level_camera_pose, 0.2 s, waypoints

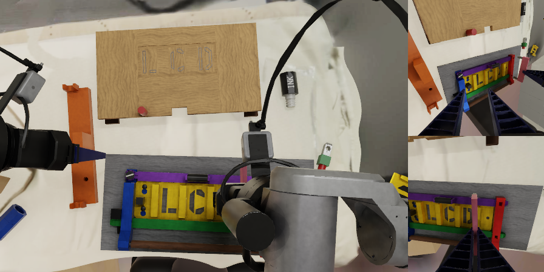R 88 639 -42, -7 99 11, 100 6 3, 8. L -168 604 28, 61 80 3, 79 -60 -8, 39. Camera 749, 3 100 10, 100 -3 0
R522660239493599511600506503008 L458651257561580503579440492039

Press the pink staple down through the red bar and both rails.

R534666234501600505600499499000 L454651260545589494590455500040
